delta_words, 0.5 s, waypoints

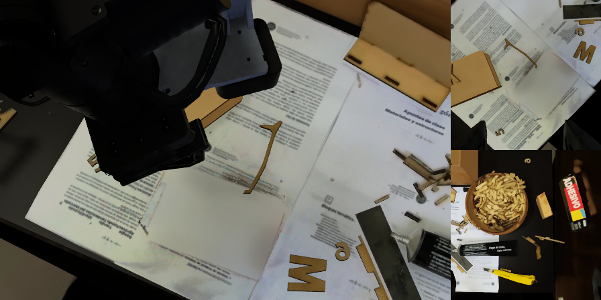R 327 510 176, 17 89 42, 92 1 -40, 98. L -39 645 285, 35 92 14, 31 2 -95, 57. Camera 809, -1 93 37, 100 1 0

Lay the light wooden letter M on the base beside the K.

L right 94 down 121 near 70 tipnear 2 cw 23 tipleft 3 close 9
